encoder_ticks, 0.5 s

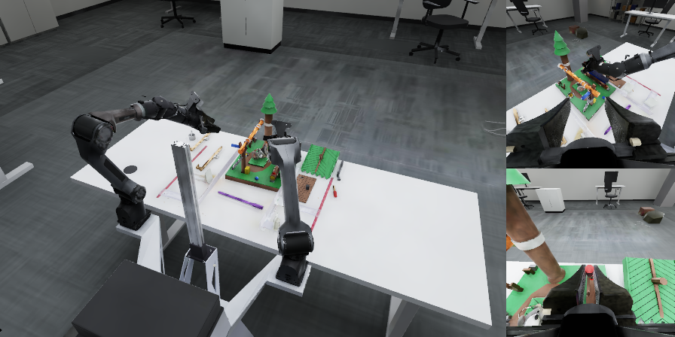R joints 30 135 -86 55 -32 -40, 570 -80 116, 91 3 -41, 3 -100 0, 12. L joints -6 68 -48 -61 37 71, 323 132 277, 63 -57 -53, -68 -73 -1, 58. Camera -614 -423 926, 72 31 -62, 38 -92 -1
2389,3579,1067,2673,1687,1595,12,1975,2824,1496,1352,2468,2856,58

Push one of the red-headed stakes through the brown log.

2383,3595,1063,2647,1669,1614,0,1975,2824,1496,1352,2468,2856,59
